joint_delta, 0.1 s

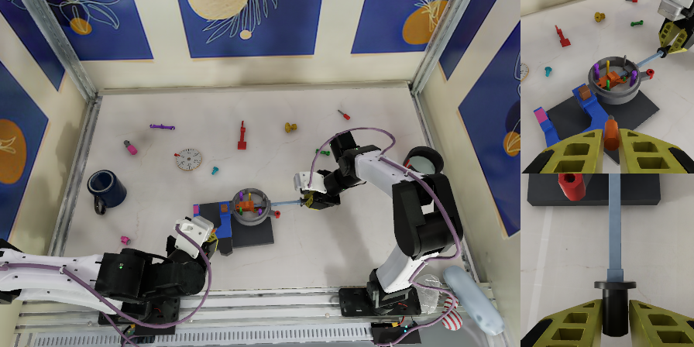R joints 14 95 56 -43 -34 -79, 269 -145 67, -3 57 -82, 100 8 2, 16. L joints -94 41 37 -45 -52 -43, 122 110 205, 76 -45 -48, -51 -86 0, 8. Camera -175 -7 977, 51 0 -86, -3 -100 -1

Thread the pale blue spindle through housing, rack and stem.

R530498500523510543484 L500500500500500500492
